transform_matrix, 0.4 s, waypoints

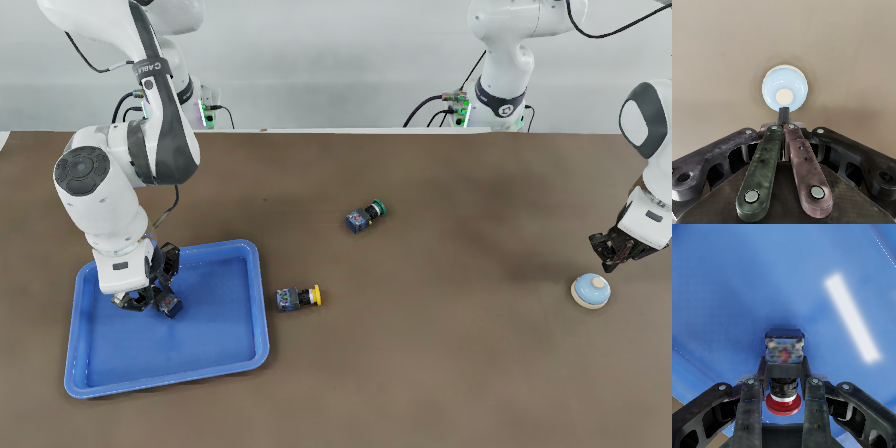R 587 -318 32, -1 4 -100, 83 -55 -3, 32. L 559 471 93, -1 -1 -100, 6 -100 1, 0. Camera 1040 -18 874, -59 1 -81, 1 100 1
right matrix: 0.554 0.832 -0.013 0.587 0.832 -0.553 0.036 -0.318 0.023 -0.031 -0.999 0.032; gripper: 0.032
left matrix: 0.998 0.057 -0.010 0.559 0.057 -0.998 -0.008 0.471 -0.011 0.007 -1.000 0.093; gripper: 0.000

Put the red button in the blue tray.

right matrix: 0.526 0.851 -0.005 0.592 0.851 -0.526 0.001 -0.326 -0.002 -0.005 -1.000 0.030; gripper: 0.058
left matrix: 0.997 0.071 -0.003 0.559 0.071 -0.997 -0.002 0.471 -0.003 0.002 -1.000 0.092
